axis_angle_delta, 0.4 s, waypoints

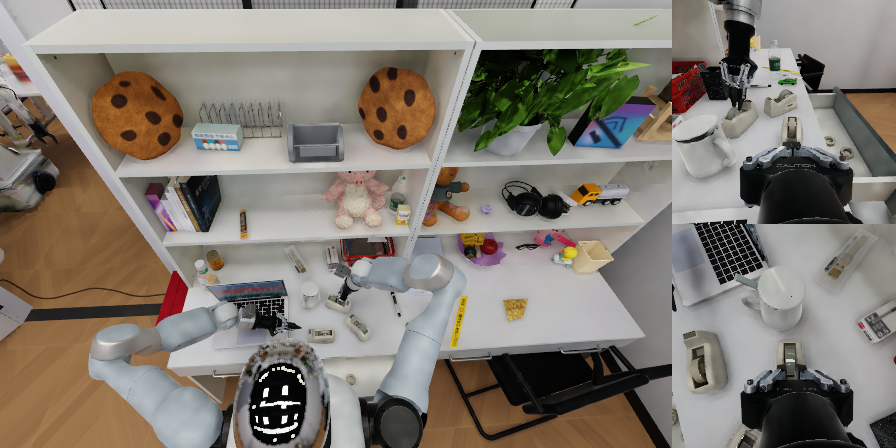R 526 -117 62, 13 31 -94, 92 -39 0, 15. L 392 40 88, 0 -88 -47, -100 0 0, 0. Camera -108 -64 1288, 65 -4 -75, -4 -100 2

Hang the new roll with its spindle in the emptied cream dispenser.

right rotation: 0.24 -0.29 0.93 0.1; gripper: 2.7
left position: 0.0 0.0 0.0; rotation: -0.86 -0.40 0.32 0.1
